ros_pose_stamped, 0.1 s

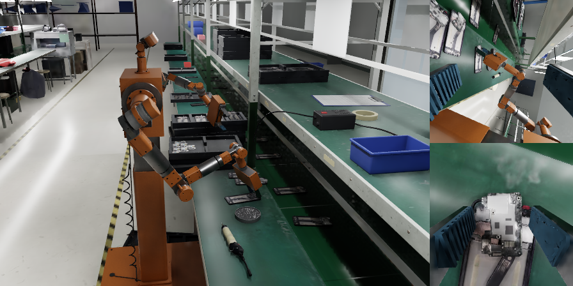R 514 -73 25, 40 14 -91, 35 -94 0, 54. L 422 280 287, 35 -87 -35, 17 -31 94, 87. Camera 93 -1707 899, 13 93 -34, 99 -13 0
right_pose: {position: {x: 0.5142, y: -0.0729, z: 0.0248}, orientation: {x: -0.961, y: -0.171, z: -0.213, w: 0.037}}
right_gripper: {position: 0.0544}
left_pose: {position: {x: 0.4224, y: 0.2798, z: 0.2875}, orientation: {x: 0.802, y: 0.173, z: 0.097, w: 0.563}}
left_gripper: {position: 0.0873}

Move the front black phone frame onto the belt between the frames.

right_pose: {position: {x: 0.5137, y: -0.0732, z: 0.0298}, orientation: {x: -0.961, y: -0.171, z: -0.213, w: 0.037}}
right_gripper: {position: 0.0880}
left_pose: {position: {x: 0.4240, y: 0.2799, z: 0.2896}, orientation: {x: 0.803, y: 0.173, z: 0.098, w: 0.562}}
left_gripper: {position: 0.0880}
